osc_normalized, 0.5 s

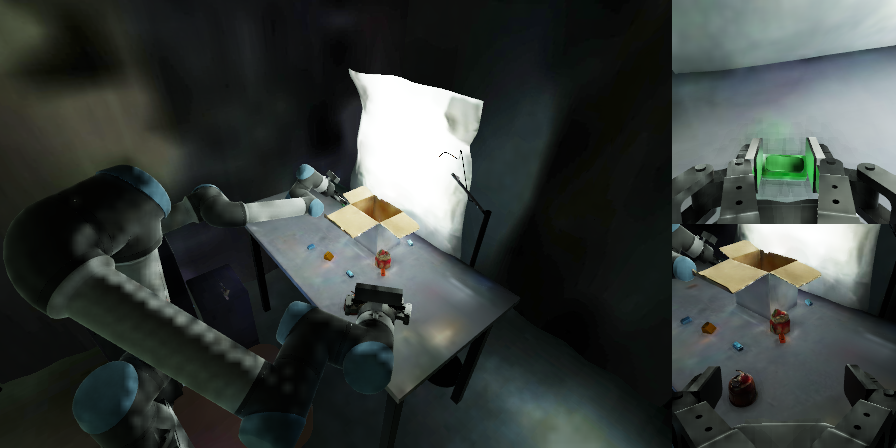R 575 -433 292, 68 61 -41, 67 -74 0, 85. L 1050 330 37, 69 -14 -71, -20 -98 0, 30. Camera 176 -805 873, 49 67 -57, 81 -59 0

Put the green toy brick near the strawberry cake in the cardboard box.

[0.000, 0.000, 0.000, 0.000, 0.000, 0.000, -1.00, -0.343, -0.234, 0.713, -0.048, 0.054, 0.084, 1.00]
